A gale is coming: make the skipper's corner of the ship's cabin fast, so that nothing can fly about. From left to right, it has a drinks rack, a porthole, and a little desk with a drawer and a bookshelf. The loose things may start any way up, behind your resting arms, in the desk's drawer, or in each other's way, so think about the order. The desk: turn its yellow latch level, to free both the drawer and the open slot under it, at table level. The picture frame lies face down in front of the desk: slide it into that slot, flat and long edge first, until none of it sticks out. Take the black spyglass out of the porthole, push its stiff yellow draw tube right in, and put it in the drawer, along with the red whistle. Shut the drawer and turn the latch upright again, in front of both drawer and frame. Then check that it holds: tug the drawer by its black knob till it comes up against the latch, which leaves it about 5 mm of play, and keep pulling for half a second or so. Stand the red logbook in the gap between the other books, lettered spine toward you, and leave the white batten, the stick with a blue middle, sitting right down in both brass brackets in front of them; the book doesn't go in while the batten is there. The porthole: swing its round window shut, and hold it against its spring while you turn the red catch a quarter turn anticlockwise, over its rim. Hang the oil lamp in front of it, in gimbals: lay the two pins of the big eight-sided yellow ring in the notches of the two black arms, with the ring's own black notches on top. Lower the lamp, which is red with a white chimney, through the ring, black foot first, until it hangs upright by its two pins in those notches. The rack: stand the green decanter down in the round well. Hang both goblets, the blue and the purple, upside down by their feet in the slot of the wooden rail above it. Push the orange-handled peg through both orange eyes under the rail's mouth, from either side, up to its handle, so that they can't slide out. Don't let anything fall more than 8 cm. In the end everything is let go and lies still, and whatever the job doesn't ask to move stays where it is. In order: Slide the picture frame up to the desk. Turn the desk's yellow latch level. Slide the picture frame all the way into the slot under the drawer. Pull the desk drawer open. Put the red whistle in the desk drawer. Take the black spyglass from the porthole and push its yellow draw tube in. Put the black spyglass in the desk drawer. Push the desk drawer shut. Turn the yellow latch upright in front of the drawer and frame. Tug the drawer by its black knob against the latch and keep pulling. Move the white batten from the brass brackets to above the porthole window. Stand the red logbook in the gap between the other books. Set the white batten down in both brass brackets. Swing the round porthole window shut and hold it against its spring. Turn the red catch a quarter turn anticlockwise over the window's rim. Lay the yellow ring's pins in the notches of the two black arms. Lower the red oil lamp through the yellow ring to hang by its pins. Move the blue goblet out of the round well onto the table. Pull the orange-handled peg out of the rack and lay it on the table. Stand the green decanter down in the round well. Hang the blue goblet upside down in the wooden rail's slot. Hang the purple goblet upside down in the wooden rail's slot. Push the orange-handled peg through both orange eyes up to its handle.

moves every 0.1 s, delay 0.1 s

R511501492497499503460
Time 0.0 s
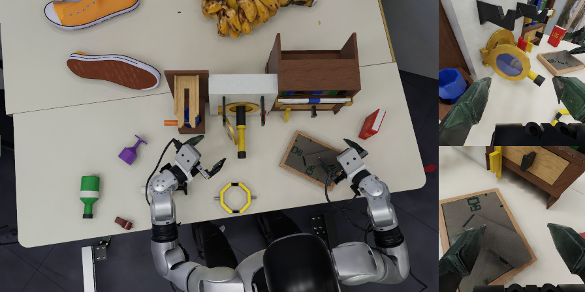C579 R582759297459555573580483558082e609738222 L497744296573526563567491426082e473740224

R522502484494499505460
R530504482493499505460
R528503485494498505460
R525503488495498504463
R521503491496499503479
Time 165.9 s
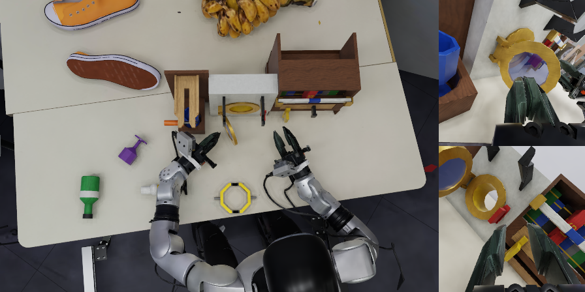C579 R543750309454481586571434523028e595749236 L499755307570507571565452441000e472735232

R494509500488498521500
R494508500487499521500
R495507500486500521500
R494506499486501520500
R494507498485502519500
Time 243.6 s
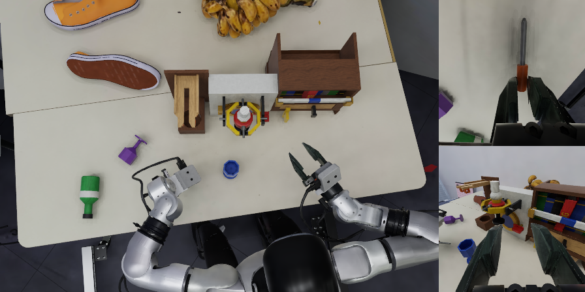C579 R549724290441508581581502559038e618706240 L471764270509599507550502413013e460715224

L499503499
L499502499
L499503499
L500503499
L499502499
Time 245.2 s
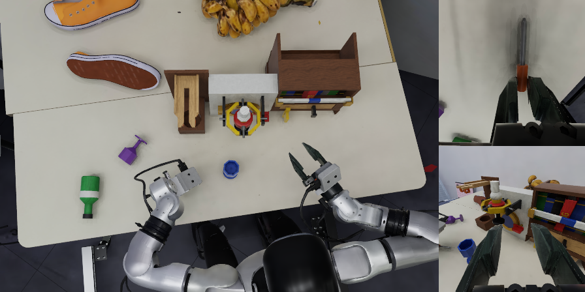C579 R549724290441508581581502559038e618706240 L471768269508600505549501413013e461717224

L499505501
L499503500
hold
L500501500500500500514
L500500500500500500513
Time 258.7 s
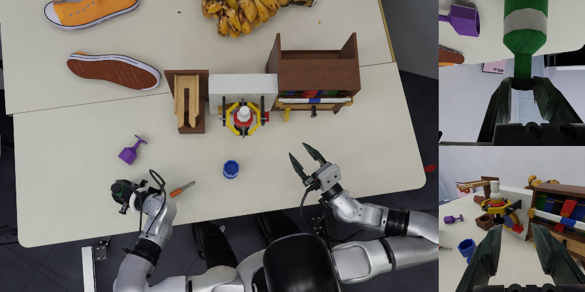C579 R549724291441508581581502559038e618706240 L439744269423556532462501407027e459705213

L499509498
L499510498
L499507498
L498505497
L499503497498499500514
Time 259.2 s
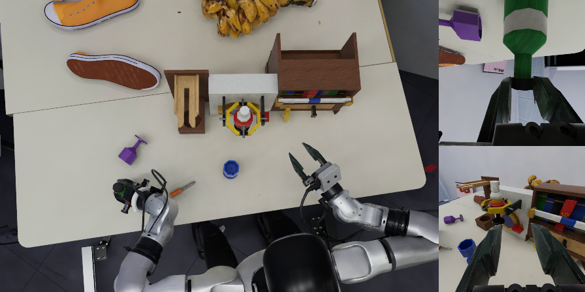C579 R549724291441508581581502559038e618706240 L439746270423555532462501407027e459707213

L499503497498499500513
L500503497498500500509
L500504498
L500503498
L500502498
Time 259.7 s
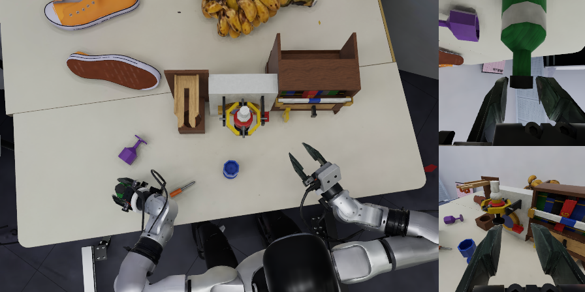C579 R549724291441508581581502559038e618706240 L439747269423555531463500407038e459707213

L500502499
hold
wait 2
L508495496
L515490493
L522485492
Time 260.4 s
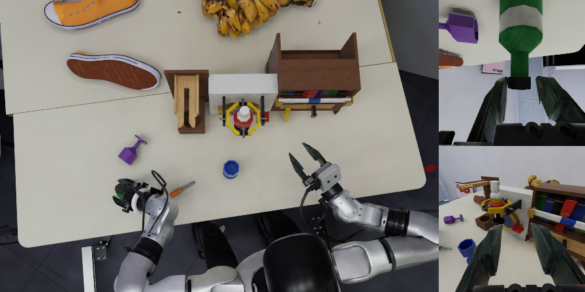C579 R549724291441508581581502559038e618706240 L440746268423556530463499407038e459707213

L524483493
L517494496501506501536
L510504501501512502536
L504514501501514502523
L504517502501514501505
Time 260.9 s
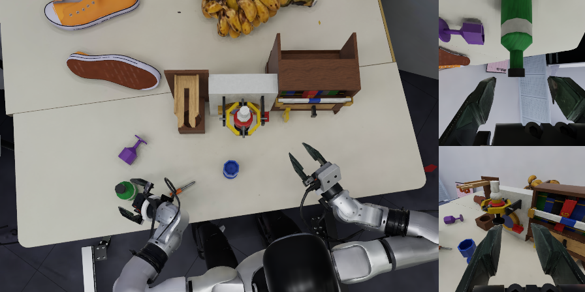C579 R549724291441508581581502559038e618706240 L446745265424555535457497410071e459704211

L504516502501512501500
L503509502501508501500
L501507500501506502500
L502508499501505501500
L502508497501505501500
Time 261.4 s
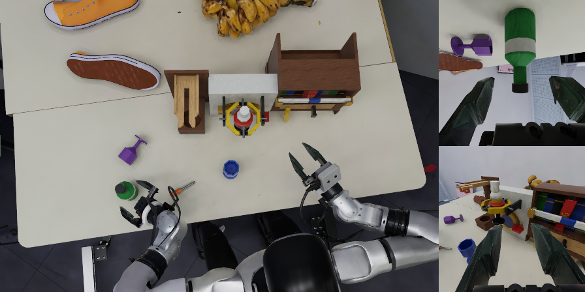C579 R549724291441508581581502559038e618706240 L447750265429553546444497417074e459704209

L502508498501505501500
L502508497501505501500
L502507498501504501500
L502506498501503500500
L502504499
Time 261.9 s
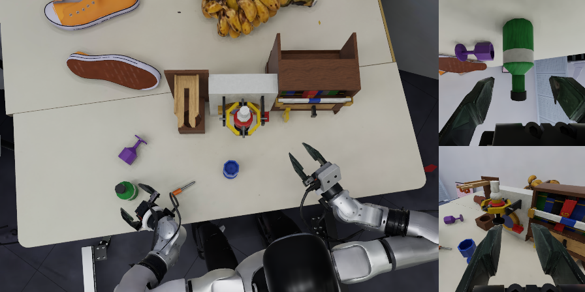C579 R549724291441508581581502559038e618706240 L447753263431551551439497421074e459705208

L501502499
hold
L501502499
L501502499
hold
hold
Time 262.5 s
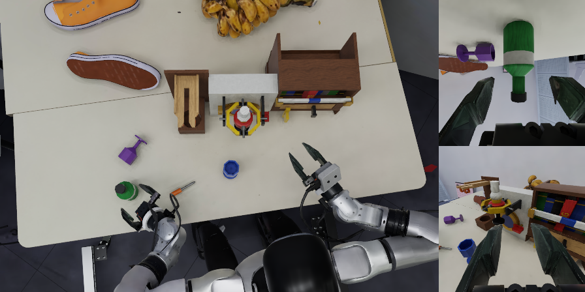C579 R549724291441508581581502559038e618706240 L447754263431551552439497421074e459706208

hold
L495505505
L491509510
L488510510
L488508509
L489505508
L491504507
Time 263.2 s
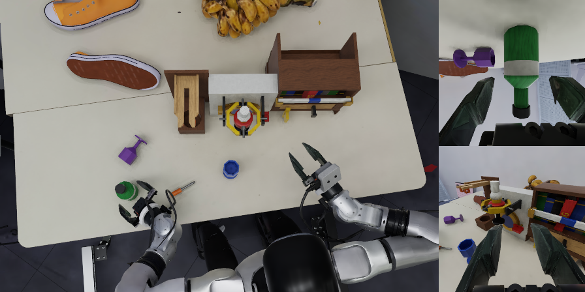C579 R549724291441508581581502559038e618706240 L444758266432552552438497422074e459709209

L492502506
L494501505
L494500505
L494501506
L493501506
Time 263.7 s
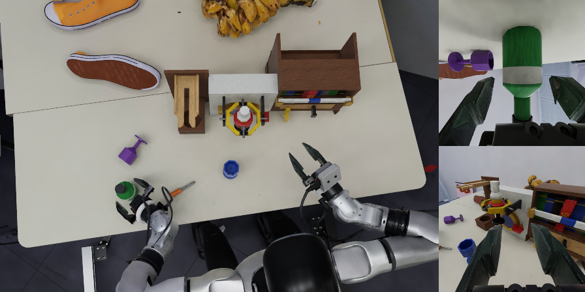C579 R549724291441508581581502559038e618706240 L442760268432552552438497422074e459711210

L495500505
L496499503
L498498503
L499497503502500500460
L499497502502500500460
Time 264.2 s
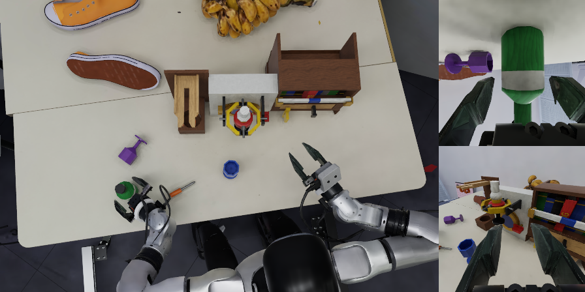C579 R549724291441508581581502559038e618706240 L441761269432552552438497422067e459712210

L499497502502500500472
L499498501501499501484
L499498501501499501484
L499498501500500501484
L499498501
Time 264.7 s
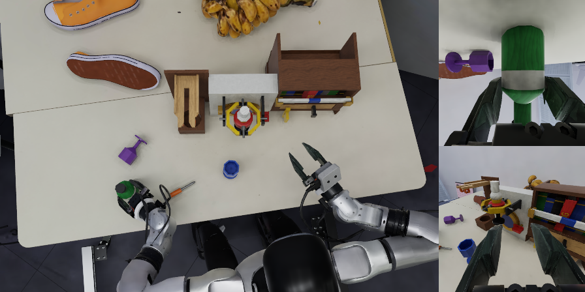C579 R549724291441508581581502559038e618706240 L441761269432551552438498422049e459712210

hold
hold
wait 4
L500489500
L501479500
L510474508503506499490
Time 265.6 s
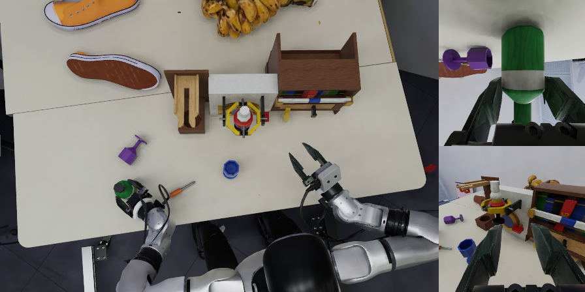C579 R549724291441508581581502559038e618706240 L440758269431550552438496422049e459711210

L519477517506513499490
L528484523506517500490
L534490525505517501490
L535493524504516502490
L535495524502515502490
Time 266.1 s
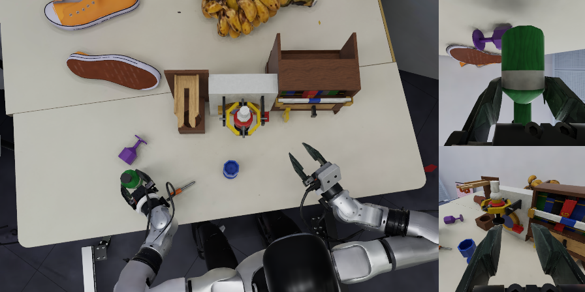C579 R549724291441508581581502559038e618706240 L448750276441545567425500434049e459706210

L534495525501515502490
L536495527500516502490
L526497518500511502490
L525498519499511501490
L527497524499512501490
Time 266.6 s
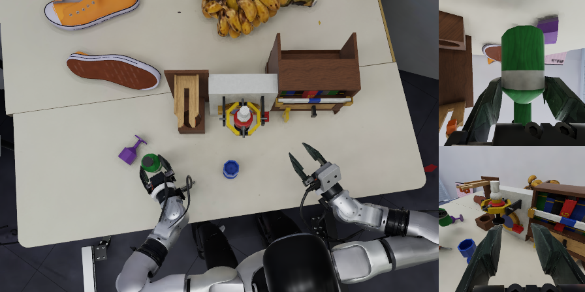C579 R549724291441508581581502559038e618706240 L461748286455543578413499451049e459711214

L532495530499515501490
L522497520498511501490
L520498521498511501490
L524498526497513500490
L529497532497515499490
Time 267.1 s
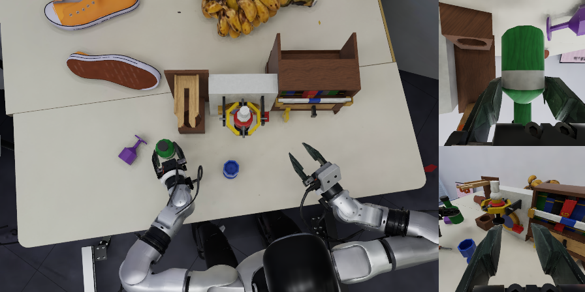C579 R549724291441508581581502559038e618706240 L470746296469543585406497467049e460714220

L518501520497509499490
L516503520496510499490
L518501525497512499490
L521498529497513499490
L515500521497510499490
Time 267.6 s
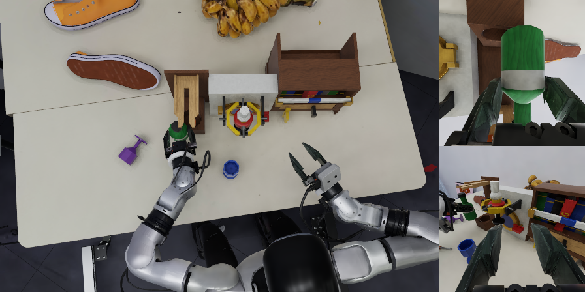C579 R549724291441508581581502559038e618706240 L478745307485547587401497485049e462716229

L511502517498508500490
L511502516498507500490
L511501516499507499490
L508500513500506499490
L507500511500505499490
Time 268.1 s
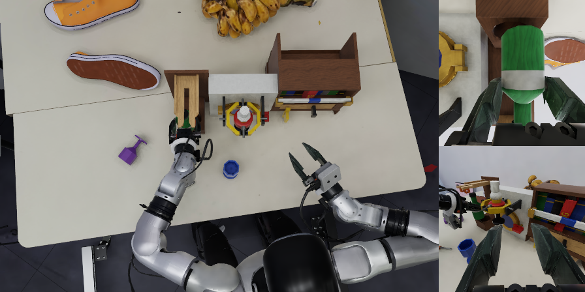C579 R549724291441508581581502559038e618706240 L482746314495550586400497496049e465717236

L509499510500505500490
L509497510500505499490
L509498510501505499490
L509498509501504499490
L508496507501503499490
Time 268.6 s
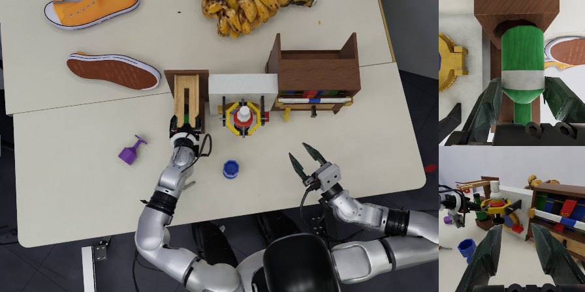C579 R549724291441508581581502559038e618706240 L483748317500552586400497501049e466717238

L506495505
L506495503
L507495503
L508495503
L508495503
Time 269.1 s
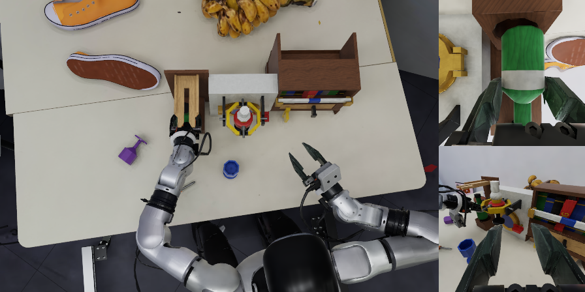C579 R549724291441508581581502559038e618706240 L483748318500552585400497502049e467717239

L506496502
L504497501
L503498501
L502498501
hold
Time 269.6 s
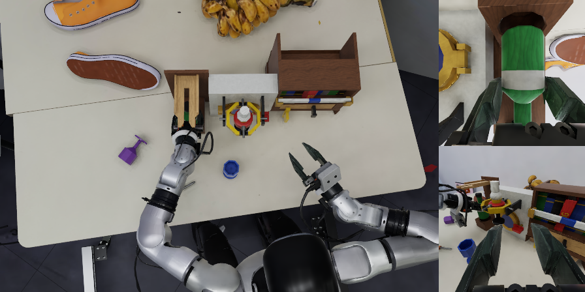C579 R549724291441508581581502559038e618706240 L484747319502551586400497504049e467717239

hold
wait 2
L500502499502499500490
L500505497504499500490
L501507496506499499490
L500505497505500500490
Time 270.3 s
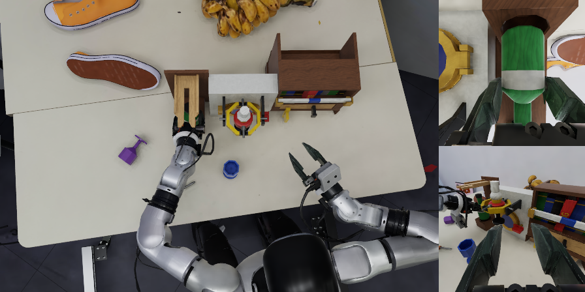C579 R549724291441508581581502559038e618706240 L485748318503549587400499504049e467718239

L499502499504500500490
L499502500
L499503499
L499503499e499497501
L499503499e499496501
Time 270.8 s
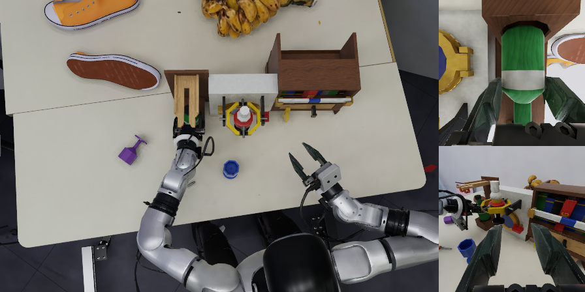C579 R549724291441508581581502559038e618706240 L485749318502545589400498503049e467720238

L499504499
L498504499
L498502499
L499502499
hold
